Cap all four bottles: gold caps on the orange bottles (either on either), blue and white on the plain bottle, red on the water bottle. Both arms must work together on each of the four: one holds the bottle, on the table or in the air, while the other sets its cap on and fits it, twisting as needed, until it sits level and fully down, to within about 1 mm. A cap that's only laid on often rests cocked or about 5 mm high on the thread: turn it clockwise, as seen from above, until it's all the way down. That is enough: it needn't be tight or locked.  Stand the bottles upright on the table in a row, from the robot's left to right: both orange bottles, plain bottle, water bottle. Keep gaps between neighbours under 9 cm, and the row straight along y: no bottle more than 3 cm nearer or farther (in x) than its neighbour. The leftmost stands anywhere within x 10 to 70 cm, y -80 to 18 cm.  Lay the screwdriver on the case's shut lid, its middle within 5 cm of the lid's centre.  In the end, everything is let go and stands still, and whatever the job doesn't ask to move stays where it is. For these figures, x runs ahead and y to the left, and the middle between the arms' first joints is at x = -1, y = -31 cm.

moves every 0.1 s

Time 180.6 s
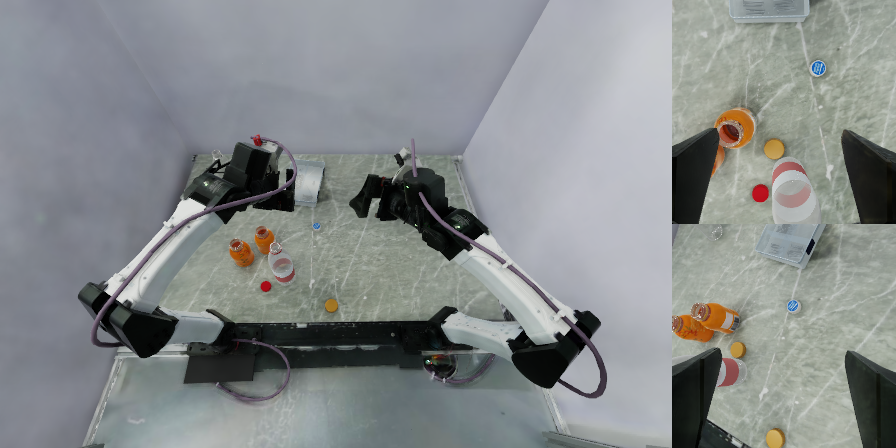C558 R520642359451544575585541532089 L463648365516570570598494483089

R505504502499503499494 L501504501498496499492
R510507504499507499494 L502509501495493498492
R521515508497513497482 L506519504491486496478
R531523511496520496485 L509526506488481495483
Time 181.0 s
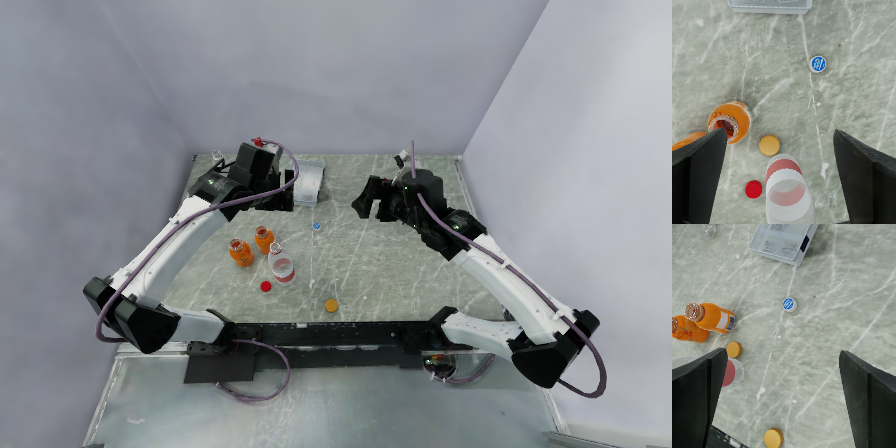C558 R521644359453545576586540530080 L463651365514573567599492488077

R540526514496524495483 L512528508486477494482
R545527515496527494492 L515526509487475493493
R547525515497528494494 L514523510487473493500
R547523515498529494500 L514524509487473493500
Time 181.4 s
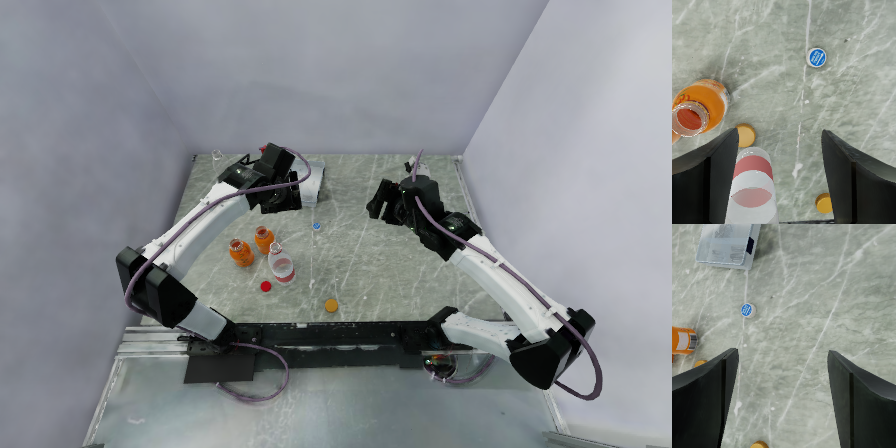C558 R532654363474553581593536506063 L468663368504584555598487513060

R547524516498529494500 L514525509487473494500
R548526516497530494500 L513526508486473494500
R548528516496530493500 L514527507486473494500
R548530515496530493500 L514527506486473494500
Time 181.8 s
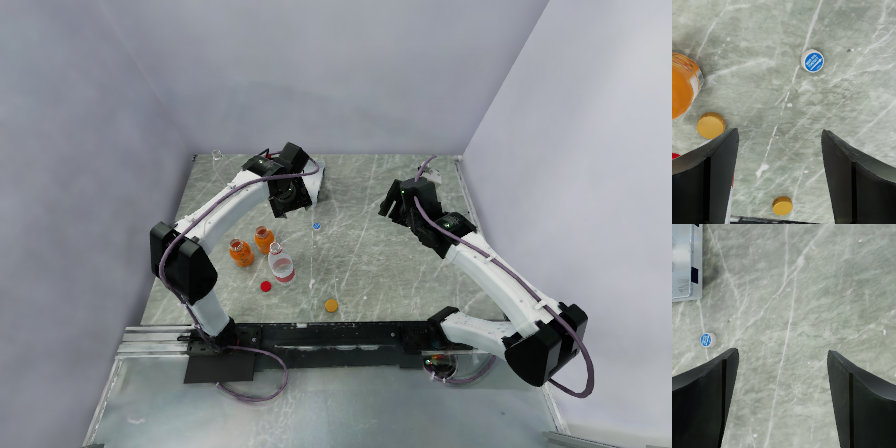C558 R544662368497556582593531482063 L472673372497591542591486538060

R548530514496529492500 L515527505485473494500
R548529513496529492500 L515527504485474493500
R548527513496529492500 L516527505484474493500
R548527512497529492500 L515528504483474493500
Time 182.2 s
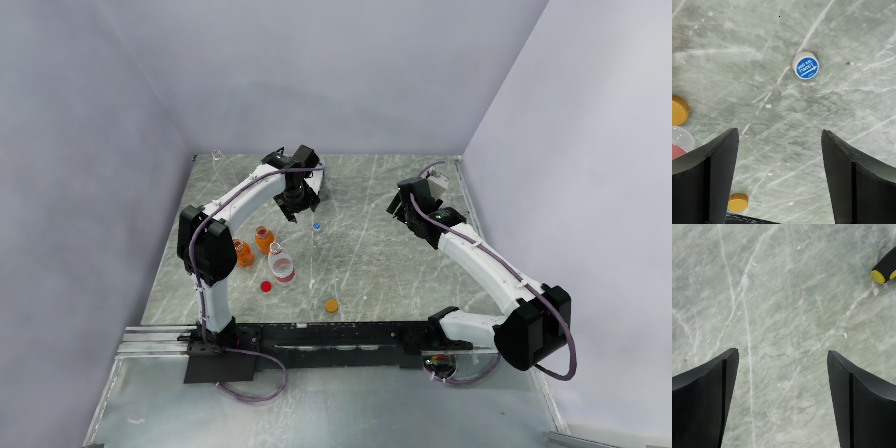C558 R554670372518560578589524461063 L476682374494595529581487558060

R549527510497529492500 L515528504483474493500
R549527509497529492500 L514529503483474494500
R549527509497529491500 L512528503483474494500
R548526509496529491500 L512526504484475494500
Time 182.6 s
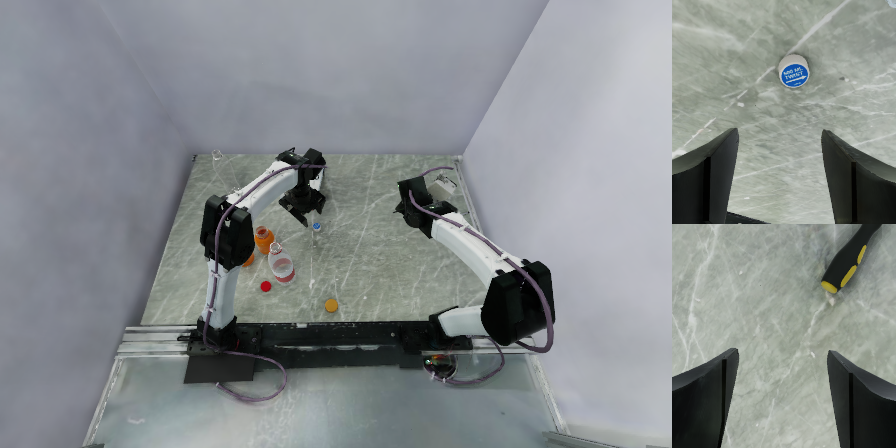C558 R568682376542564565575515436063 L482693378496599512563493578060

R547523509497529490500 L510524504487479495500
R547519510498529490500 L508522503489483496500
R546514513500528490500 L505520500491487497500
R545512514500527490500 L503518500493491498500
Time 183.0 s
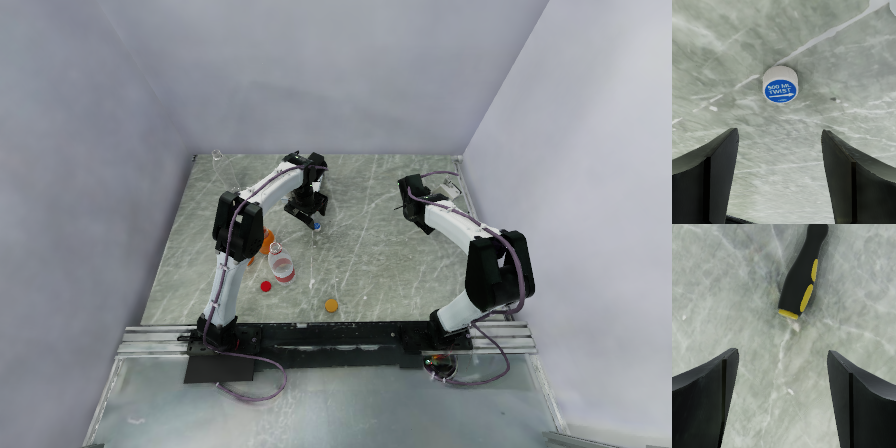C558 R580693380559565547558506419063 L485701380499600503550498586060

R535505510501521491500 L501512499495494499500
R530505509502516492500 L500510500497496499500
R525504507503512492500 L499509500498497500500
R524505509503511493500 L498510499498497500500
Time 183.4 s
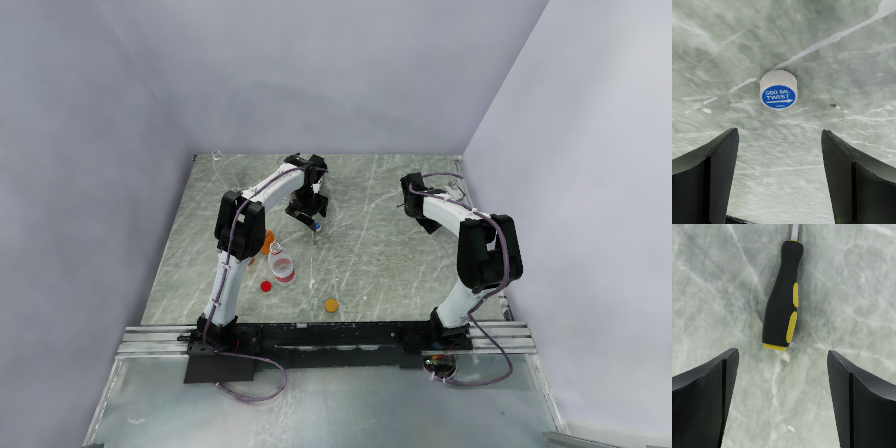C558 R587698382567564537547503412063 L486703380501600501548499588060

R522503511503509493500 L496512497497497501500
R518501511504507494500 L495513496496498501500
R514498509504505494500 L495511496497498502500
R513497508504504494500 L496511496497498502500
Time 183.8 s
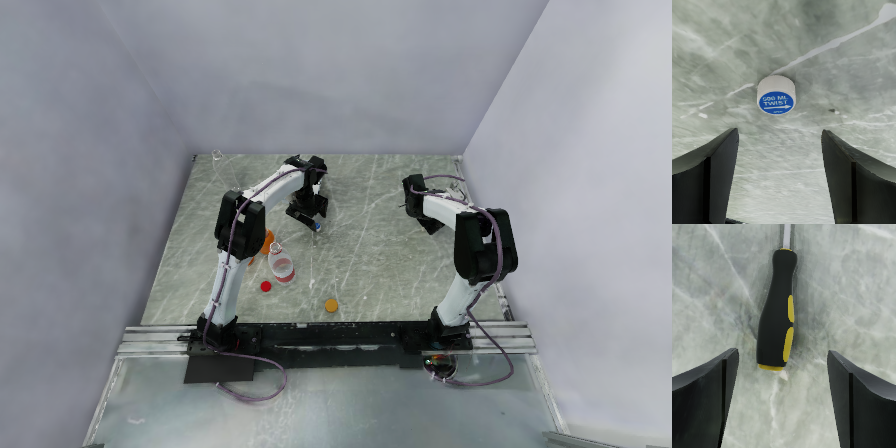C558 R589702383569563535543502410063 L486705380501600501547498588060

R513499505503504494500 L495511495496498502500
R513501503501504494500 L495511495496499502500
R514502501500504494500 L495511495497499502500
R513502499499504493500 L495511495496499502500
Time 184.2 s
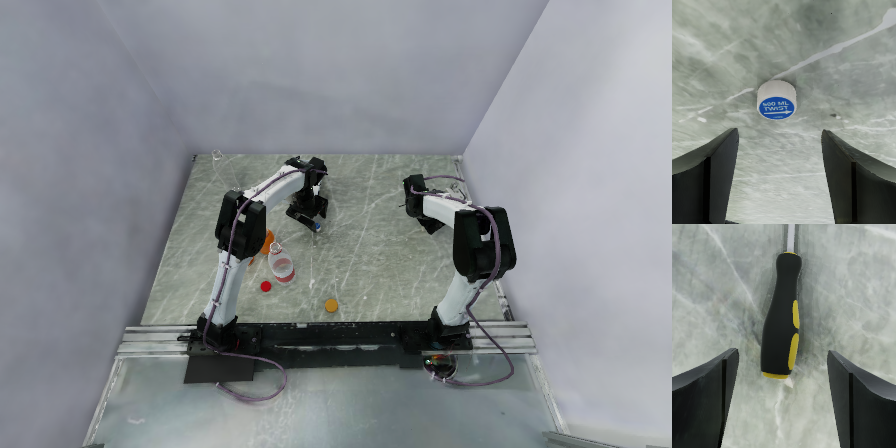C558 R590704384570563534542503409063 L486706380501600501547499588060

R513501498499503493500 L495510494496499502500
R512499498500503494500 L495508495497499502500
R511497498500503494500 L495507495497499502500
R511497497500503494500 L495506495497499502500
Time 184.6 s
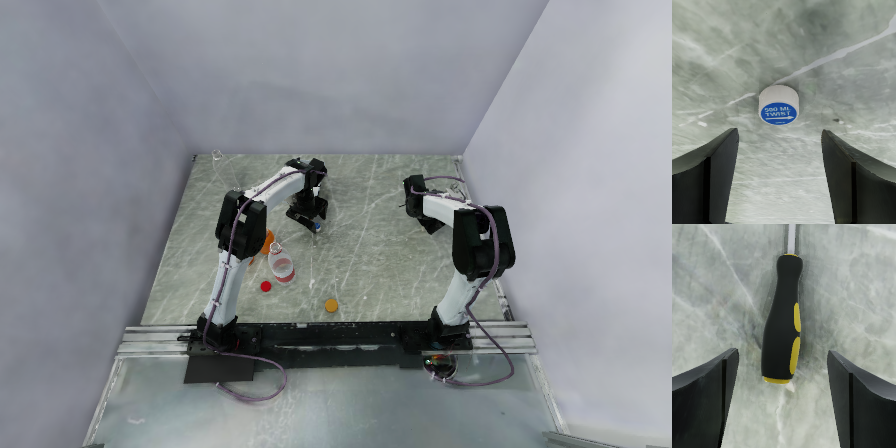C558 R591704385570563534541504409063 L486707380501600500547500588060

R511497496499503494500 L495505495497499502500
R511497496499503494500 L495505495497499502500
R511497496499503494500 L495505495497499502500
R511497496499503494500 L495505495497499502500
R511497496499503494500 L496505496497499501500
R509498496499502494500 L496504497
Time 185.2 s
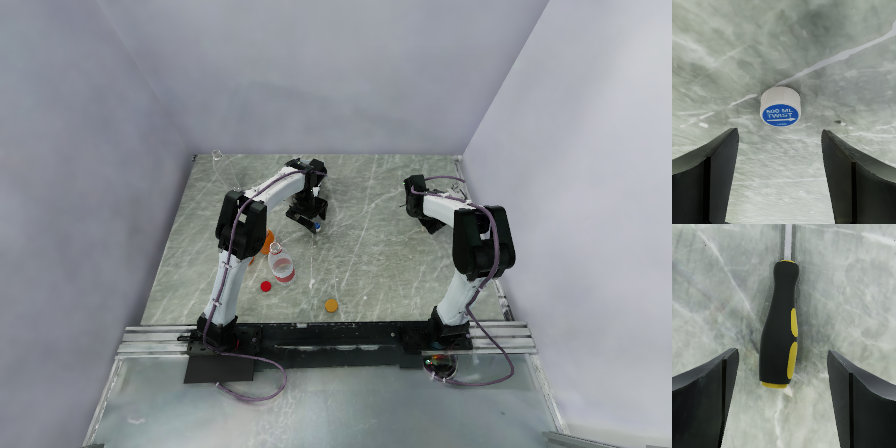C558 R592704385572561534540503409063 L486708380500600500547500588060

R506499496499501496500 L497503498
R504500497499501497500 L498502497
R502500497 L499502497
R501500498 L499502497
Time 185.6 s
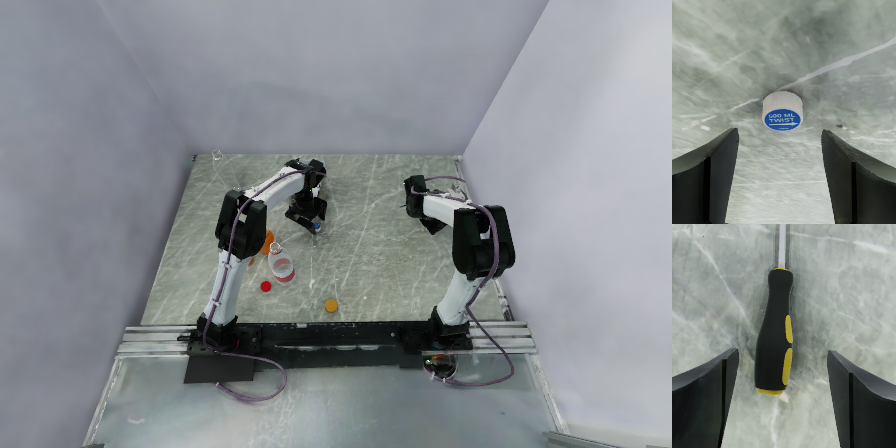C558 R593704385573559533539502408063 L485708380500600499546501589060

R501500498 L499501498
R501501498
R500501498
R500501498
R500501498
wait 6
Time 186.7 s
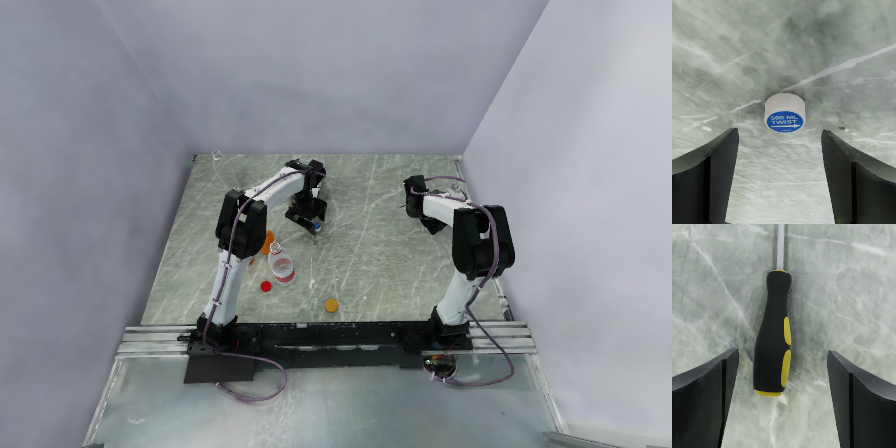C558 R594704384574559532539501408063 L485708379500600498546502589060

hold
hold
hold
hold
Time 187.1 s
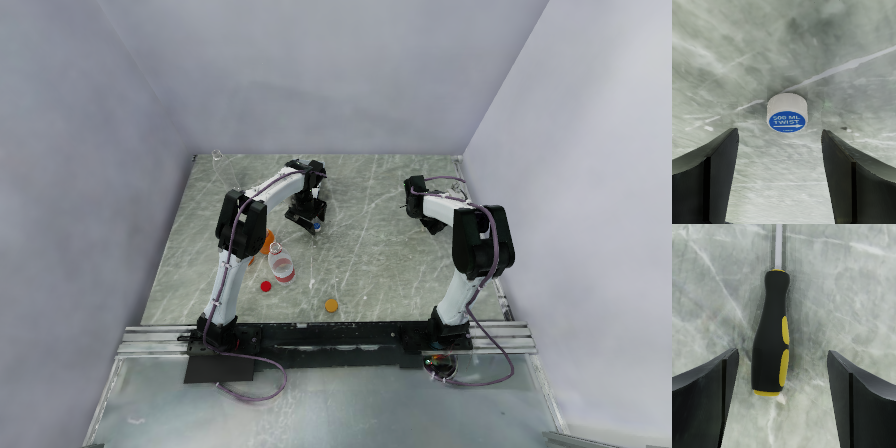C558 R594704384574559532539501408063 L485708379500600498546502589060

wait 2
L501500502
L502501503
L503504505
L504507507502500500500
L503510506
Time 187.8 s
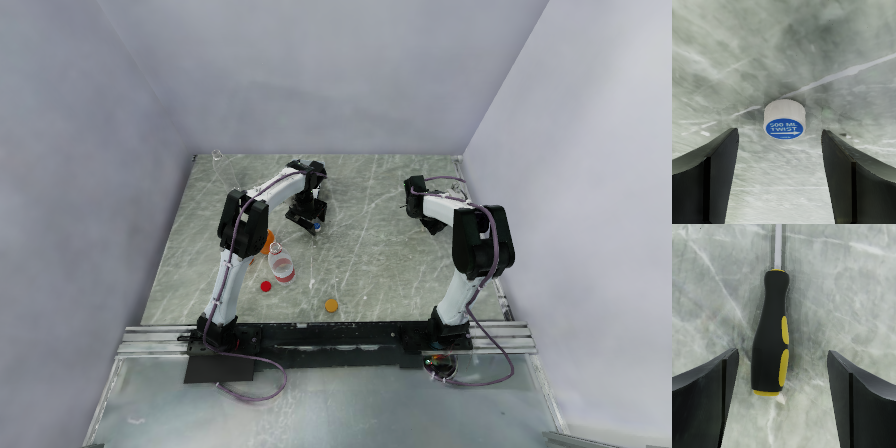C558 R594704384574559532539501408063 L485710379499600497546503589060

L503513506
L503515505
L502519503
R501501501 L500519501501500500489
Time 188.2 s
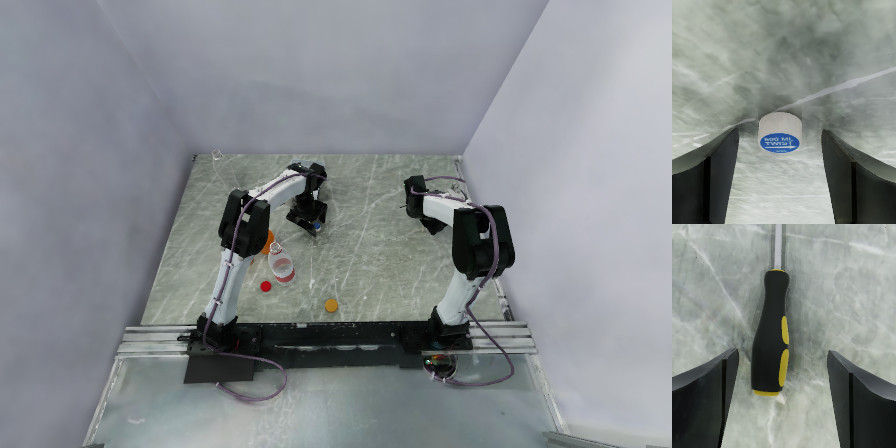C558 R594704384574559532539501408063 L486713380500600498546502589058

R501502501500501500500 L500516501501500500489
R503506505500503500500 L500514499500500501461
R504509509501505500500 L498512496499500502468
R506511514502506500500 L498511496499501502472
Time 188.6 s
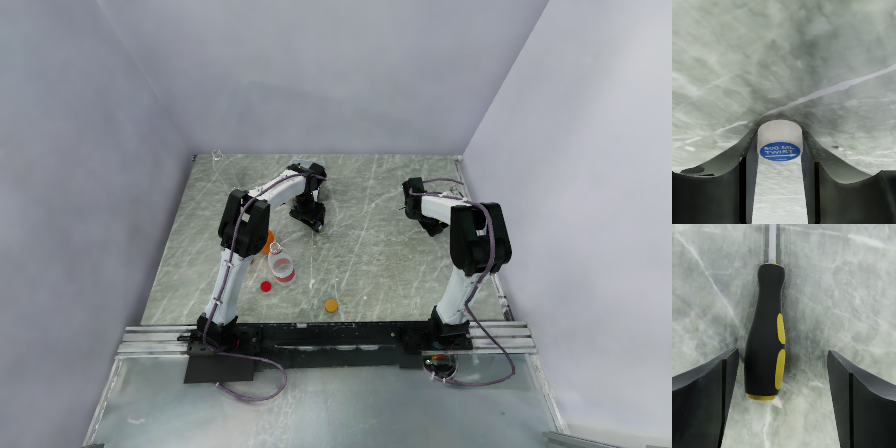C558 R594708384575560529537498407063 L486713381502600499545500589029

R507508520504506501500 L497510497499501502485
R508507519505504501500 L497510496499501502485
R509508516505503500500 L497510496499501502485
R507507512505501500489 L496504493498501503490
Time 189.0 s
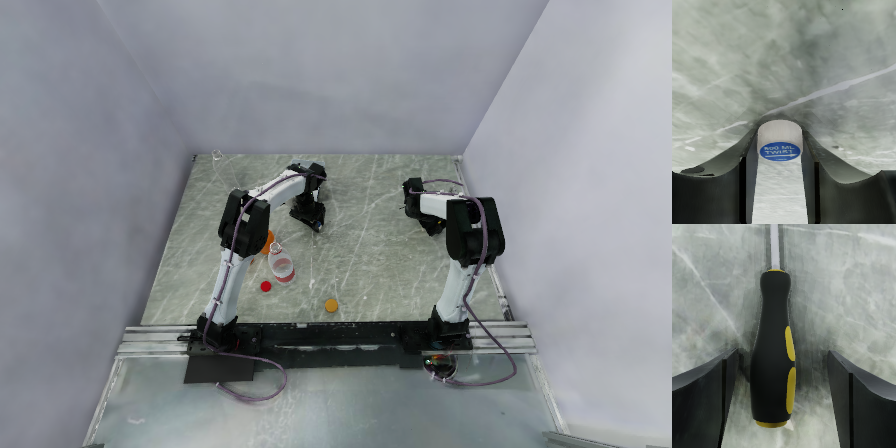C558 R596711386576559526533499406061 L486713381502600499545500589029

R506510509503501501489 L495499491497501504490
R504509505501500501460 L496488491498503503490
R503508501499500501466 L497477490499504502490
R501507501499499502470 L502473485502510501490
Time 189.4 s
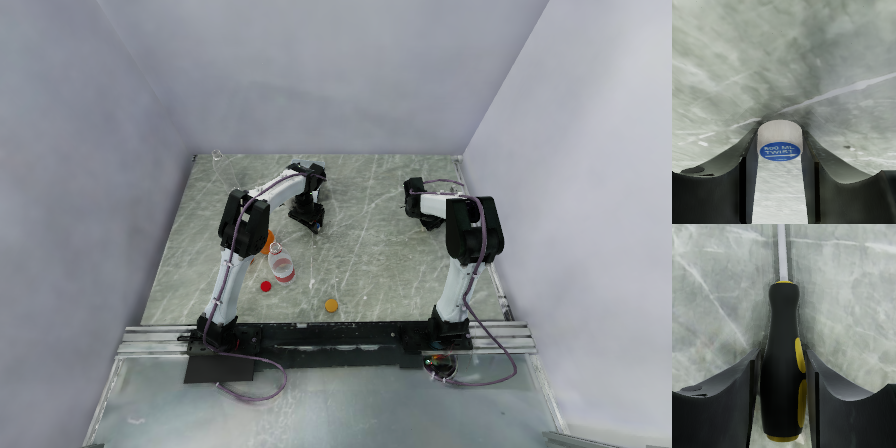C558 R597711388578557527532502405030 L485713379500600495545505589029

R499507500498499503484 L506472480504515499490
R499507500498499503484 L508474469505521499490
R499506500498499503484 L510476458505526498490
R499504498497499503490 L513480455506528498490
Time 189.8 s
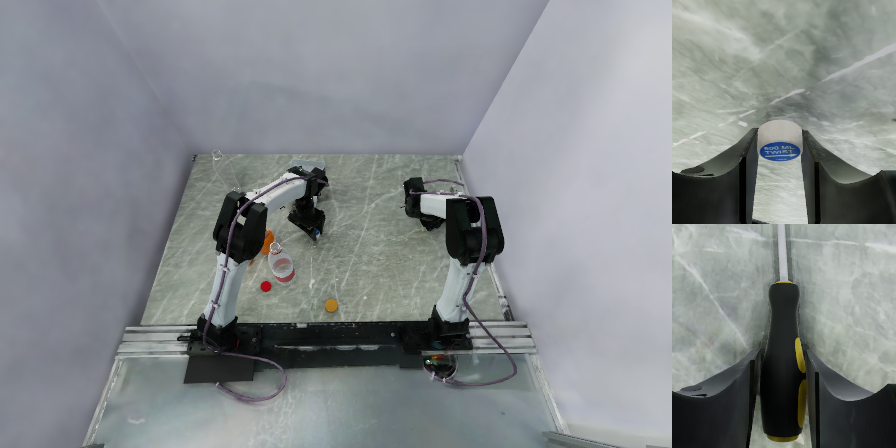C558 R597711388578557527532502405030 L485709368498600493558507581029

R499501496496499502490 L513485457507529497490
R499490495496499502490 L512487460507528497490
R498478495496499502490 L512488461507528497490
R493468499497497503490 L512488461507528496490
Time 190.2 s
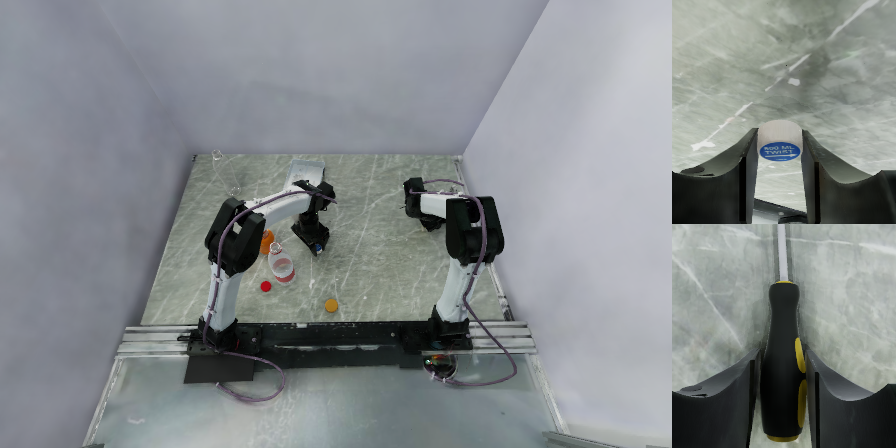C558 R598711386578557525532498405030 L488709353497600493575507565029

R488458507500495503490 L512489460507528496490
R475457517505489504490 L512492464507526496490
R464460524507484504490 L512495469507524496490
R451470525506479504490 L510502481507518495490
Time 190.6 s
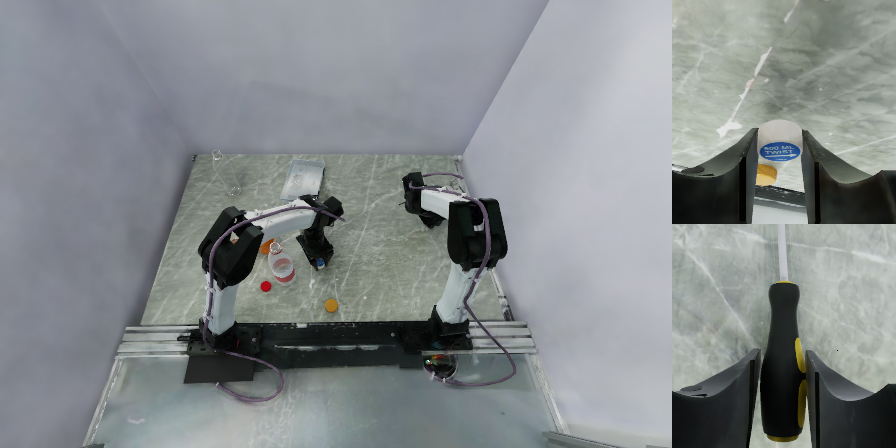C558 R593704387576558529538495408030 L491709341497600494588506547029

R445478526505477504490 L508509490507513496490
R444482527505477505490 L505512498506508496490
R446482526506477505490 L505512502506506497490
R446481526506477505490 L504509503505505497508
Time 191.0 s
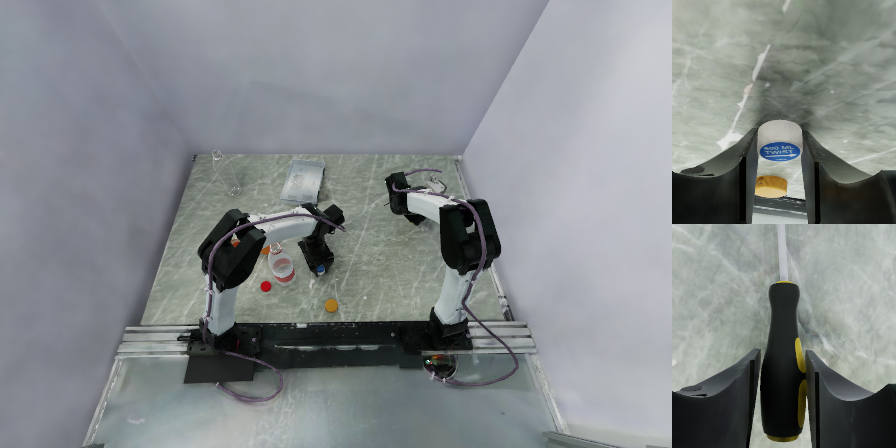C558 R579704391569559543557494418030 L491713338498600495590504543029

R445481527506476505490 L503507501504505498500
R443481526506476505490 L502505500503505499519
R443481526506475505490 L501504499503505499519
R442481526506475506490 L500503499503504500519
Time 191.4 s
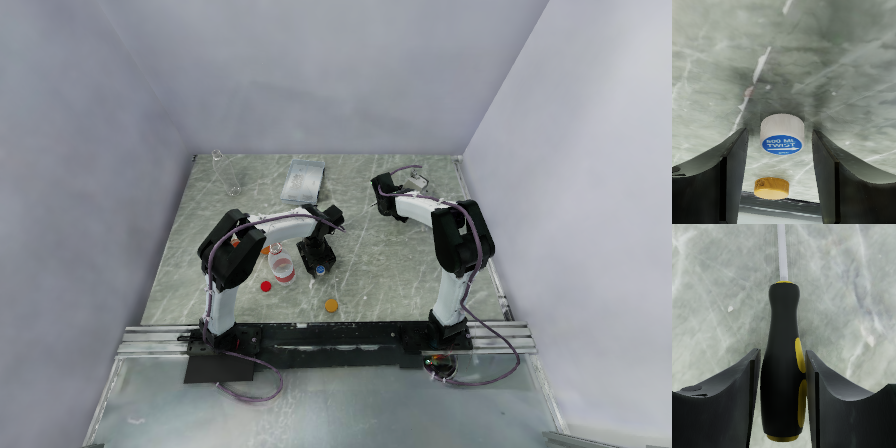C558 R565703394558559556572494431030 L490713338498600495590504542046

R441481527506475506490 L501503499503504500506
R440481527505475506490 L499495499502504500500
R439481528505475506490 L497488499501504501500
R436481530506474506490 L496476504501504501500
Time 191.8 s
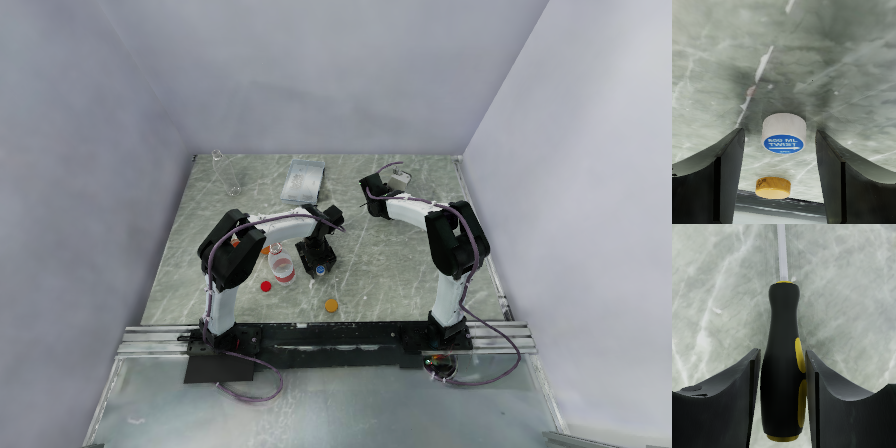C558 R551702397545561566585494448030 L490713338497600494591505542051

R435483531506474506490 L495465510502504500500
R435484529505474506490 L490459520502503500500
R434483529505474506490 L483460526
R434481529505474506490 L474462528501500501500
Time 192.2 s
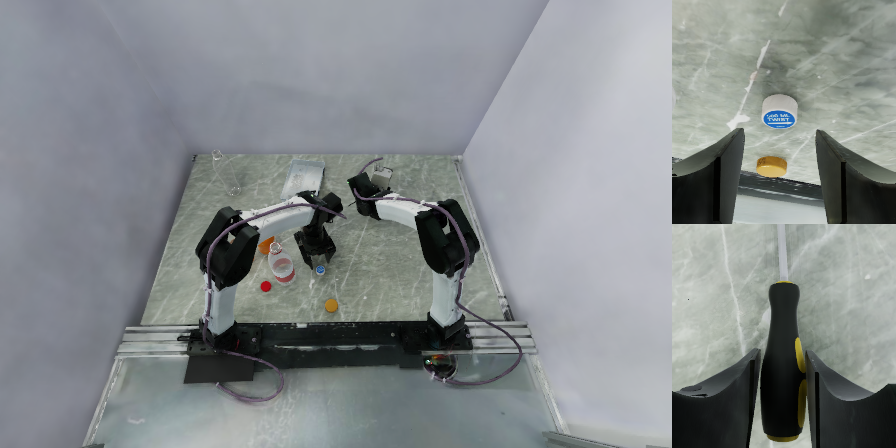C558 R537703401530562572594494466030 L489704344497600495590505543051

R433480528505473507490 L470466527501499502500
R432480528505473507490 L466468522501498503500
R431480527505472507490 L464469518501497503500
R430480526506472507490 L461469514502494503500
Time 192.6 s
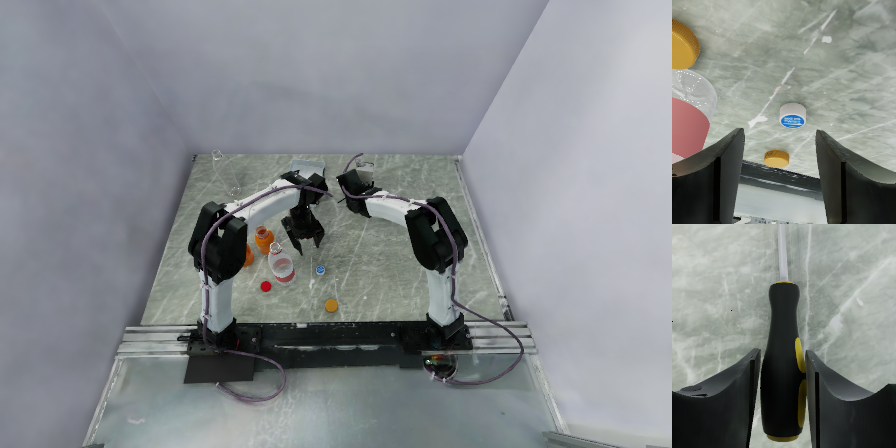C558 R523703405515564576599494486030 L479697352497600493586506550051

R429479525506472507490 L459468510503491503500
R429478524506472507490 L458466505505488503500
R428476524506471508490 L458463501507485503500
R428475523505471508490 L457466493507482503500
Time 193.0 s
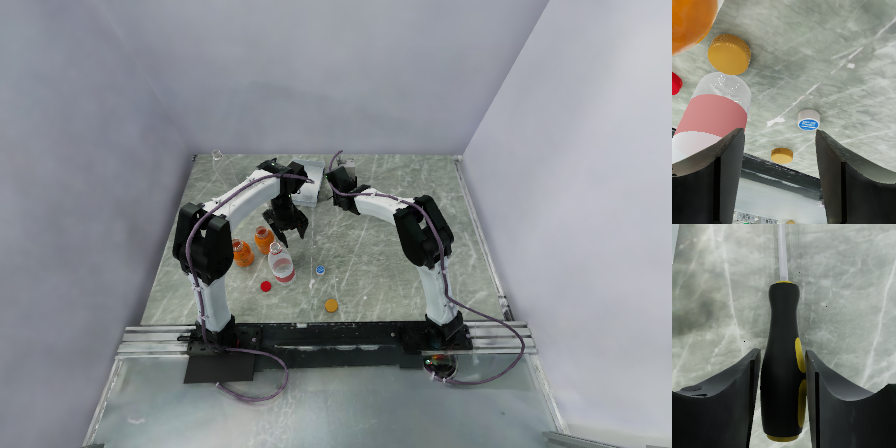C558 R508704409498565576600495507030 L468689355496600495578507562051

R428475522505471508490 L455473486506478503500
R429476520505471507490 L456482479505475503500
R431478516503471506490 L459487476505474503500
R433480513503471506490 L466494474505473502500
